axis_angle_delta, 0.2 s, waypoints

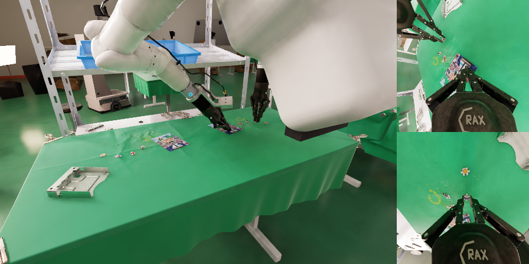R 353 -316 34, -2 3 -100, -100 2 3, 17. L 350 -147 16, -2 -70 -71, -69 52 -50, 0. Camera -345 385 381, 81 -43 -40, -47 -88 0

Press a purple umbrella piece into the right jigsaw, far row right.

right position: 1.5 2.1 0.4; rotation: -0.02 -0.05 -1.00 8.6; gripper: 0.3
left position: 0.0 0.0 0.0; rotation: -0.42 0.84 0.34 0.2
